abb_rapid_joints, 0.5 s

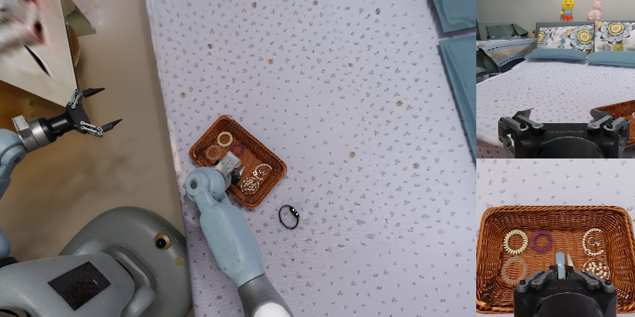R joints 29 64 -75 96 149 -14 68, 533 -36 62, 35 1 -94, 3 -100 1, 11. L joints 95 -60 -71 -134 -41 35 23, 419 325 248, 92 -27 -29, -29 -96 0, 104. Camera 453 -126 1166, 10 9 -99, 68 -73 0
T_ROB_R: MoveAbsJ [29.4,63.8,-75.0,95.9,149.0,-13.7,68.0], vmax, fine, tool0;
T_ROB_R: g_MoveTo 11.1;
T_ROB_L: MoveAbsJ [95.1,-60.0,-71.2,-134.4,-41.2,34.6,22.8], vmax, fine, tool0;
T_ROB_L: g_MoveTo 103.6;

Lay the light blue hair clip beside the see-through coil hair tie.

T_ROB_R: MoveAbsJ [28.2,67.2,-73.9,94.8,149.4,-12.1,69.7], vmax, fine, tool0;
T_ROB_R: g_MoveTo 2.1;
